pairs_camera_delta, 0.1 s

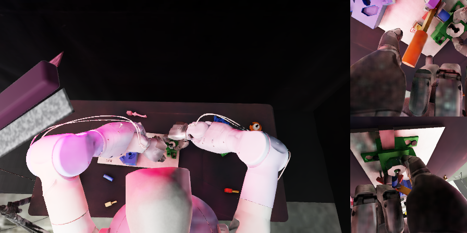R -11 134 1188, -18 50 84, 66 70 -28, 35, tips -53 -66 200, -49 -110 200, -28 -74 101, -8 -76 93, 11 -84 84. L -94 155 1102, -4 3 100, 96 29 3, 65, tips -56 58 198, -55 136 198, -28 79 96, -7 80 91, 12 87 82. Camera 1201, 0 -41 -91

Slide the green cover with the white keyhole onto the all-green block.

R: position x=+2 y=-2 z=-3 grip=+3 thumb thumb_x=+0 thumb_y=+0 thumb_z=+0 index index_x=+0 index_y=+0 index_z=+0 ring ring_x=+0 ring_y=+0 ring_z=+0 | L: position x=+0 y=+0 z=+0 grip=+2 thumb thumb_x=+0 thumb_y=+1 thumb_z=+0
